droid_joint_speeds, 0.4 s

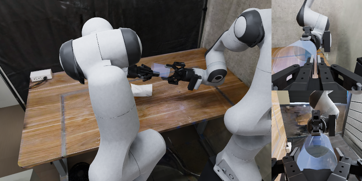R joints -15 17 2 -142 96 82 69, 479 -98 260, 29 94 17, 0 -18 98, 66. L joints 18 19 -24 -124 -72 98 95, 470 -38 269, -24 -95 -17, -97 25 0, 5. Camera -295 328 912, 70 -23 -67, -31 -95 0

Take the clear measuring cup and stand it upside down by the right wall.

[0.00, -0.01, -0.01, -0.01, 0.01, 0.01, 0.00, 0.69, 0.00, 0.02, 0.00, 0.01, 0.00, -0.02, 0.00, 0.65]
